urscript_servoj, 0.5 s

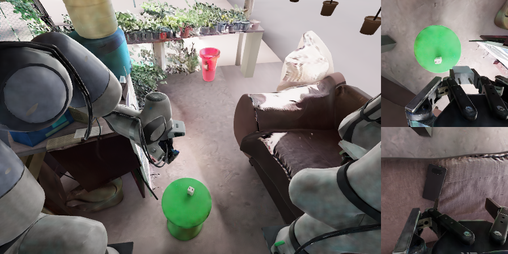R joints -39 -2 -17 -160 -4 158 30, 219 -640 417, -1 -1 -100, 99 14 -1, 87. L joints -8 9 -21 -146 8 155 8, 389 103 406, -1 1 -100, 70 72 0, 37. Camera -134 27 1126, 70 -5 -71, -10 -100 -3
servoj([-0.6738, -0.0426, -0.2893, -2.7894, -0.0663, 2.7568, 0.5282]) # right
rq_move(1) # right
servoj([-0.1473, 0.1621, -0.3580, -2.5555, 0.1342, 2.7001, 0.1479]) # left
rq_move(149) # left

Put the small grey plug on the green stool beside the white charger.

servoj([-0.6776, -0.0093, -0.2983, -2.7887, -0.0202, 2.7835, 0.4954]) # right
servoj([-0.5390, 0.6324, -0.0200, -2.4854, 0.4353, 3.1269, -0.2656]) # left
rq_move(254) # left
